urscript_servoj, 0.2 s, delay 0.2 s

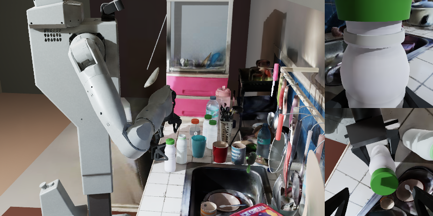R joints -28 -43 57 123 47 -43 97, 370 -80 211, 1 6 -100, 94 35 3, 80. L joints -20 7 -23 -92 -4 -17 29, 382 -88 78, 58 -81 -5, -81 -58 0, 54. Camera 120 -1744 960, 12 93 -34, 99 -13 0
servoj([-0.4817, -0.7565, 0.9903, 2.1510, 0.8232, -0.7495, 1.6864]) # right
rq_move(29) # right
servoj([-0.3567, 0.1223, -0.4049, -1.6065, -0.0671, -0.2963, 0.5116]) # left
rq_move(101) # left

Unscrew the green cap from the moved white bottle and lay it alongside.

servoj([-0.5452, -0.7691, 1.0414, 2.1347, 0.8281, -0.7375, 1.7156]) # right
rq_move(30) # right
rq_move(130) # left
